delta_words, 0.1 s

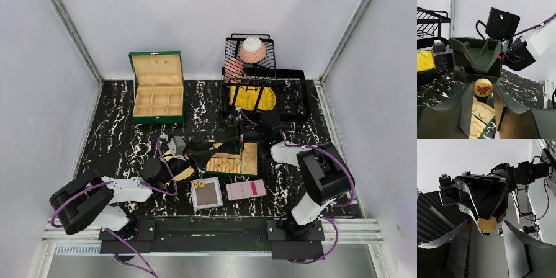R 22 718 398, -99 -1 -11, 2 97 -24, 44. L 3 711 385, 81 -32 48, 44 -21 -87, 25. Camera 950, -1 86 51, 100 1 0

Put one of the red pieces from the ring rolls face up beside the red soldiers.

R right 7 away 3 tipaway 0 open 1 L left 3 up 1 near 2 close 9
